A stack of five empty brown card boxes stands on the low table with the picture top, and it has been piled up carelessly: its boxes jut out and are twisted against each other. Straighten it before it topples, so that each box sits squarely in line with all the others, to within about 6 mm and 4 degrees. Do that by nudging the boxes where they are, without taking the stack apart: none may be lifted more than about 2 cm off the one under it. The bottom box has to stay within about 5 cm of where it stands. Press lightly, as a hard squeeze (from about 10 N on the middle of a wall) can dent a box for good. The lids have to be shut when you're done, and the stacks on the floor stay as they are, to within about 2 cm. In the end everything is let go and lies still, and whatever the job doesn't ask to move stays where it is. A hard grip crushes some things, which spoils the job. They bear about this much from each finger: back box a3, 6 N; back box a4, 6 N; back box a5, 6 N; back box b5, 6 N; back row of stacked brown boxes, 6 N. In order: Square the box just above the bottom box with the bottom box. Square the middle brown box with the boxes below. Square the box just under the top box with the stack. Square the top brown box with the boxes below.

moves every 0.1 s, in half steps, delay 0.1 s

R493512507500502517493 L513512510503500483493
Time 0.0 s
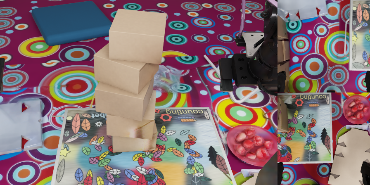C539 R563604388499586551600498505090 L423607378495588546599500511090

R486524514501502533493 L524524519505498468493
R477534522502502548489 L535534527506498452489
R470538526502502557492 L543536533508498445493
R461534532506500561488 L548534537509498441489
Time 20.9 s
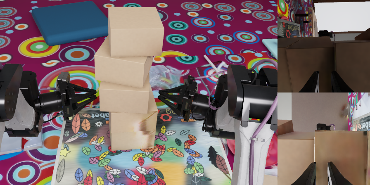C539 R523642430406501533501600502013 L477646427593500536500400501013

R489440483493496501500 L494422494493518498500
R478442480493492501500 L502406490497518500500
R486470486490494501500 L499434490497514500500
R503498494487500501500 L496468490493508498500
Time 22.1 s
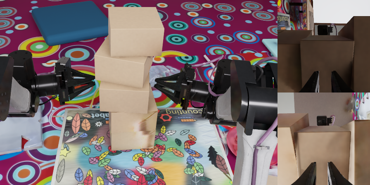C539 R519632427404501529501600497013 L478633426597501525499400505013

L499496499
L497496500
L497496500
hold
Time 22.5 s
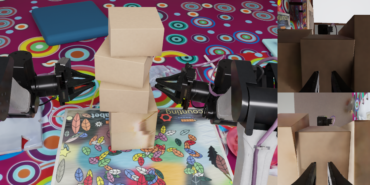C539 R519631427404501529501600498013 L478633426597500525499400505013

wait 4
R486500497500498500500 L516500496500504500500
R475500494500494500500 L528500492500506500500
R472500494500494500500 L533500491500508500500
R469500494500494500500 L537500489500508500500
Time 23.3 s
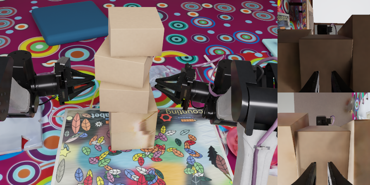C539 R518632427404502528501600498013 L478633426597500525499400504013

R469500494 L540500489500508500500
R472500494501496501500 L537500492500508500500
R475500497 L530500493
R480498497501496501500 L523500495
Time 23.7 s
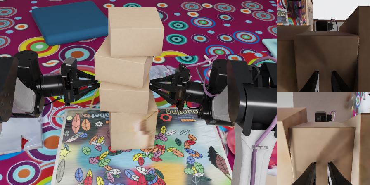C539 R514632425403501525501600499013 L483633424598500521499400504013

R483500500 L521500496
R487500501 L518500496
R487500501 L518500496
R489500500 L517498497
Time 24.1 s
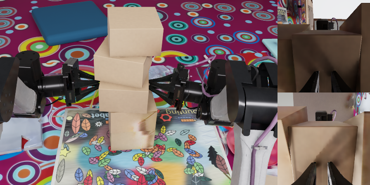C539 R514631425403501525501600499013 L483633424598500521499400504013

R489498500 L517498497
R490494501 L516494496
R493492501 L513492499
R494492503 L508490500
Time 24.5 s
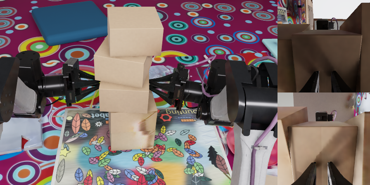C539 R514631425403501525501600498013 L483633424598500521499400504013

R497492503501500499500 L507490502
R497492503 L507492502
R497492503 L507492502
R496490504 L507490502
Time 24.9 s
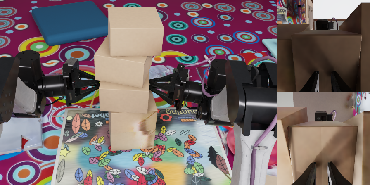C539 R514631425403501525501600498013 L483633424598500521499400505013

R496490504 L507490502
R497490503 L507490502
R496492501 L507490502
R497492500 L506492503
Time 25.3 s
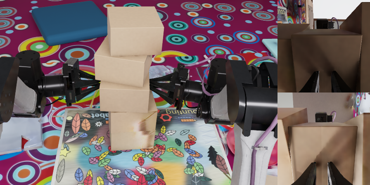C539 R514631426403502526501600497013 L483632424598501521499400505013

R497494500 L506492503
R496496499 L506496500
R496500499 L504498499
R497500497 L504500499
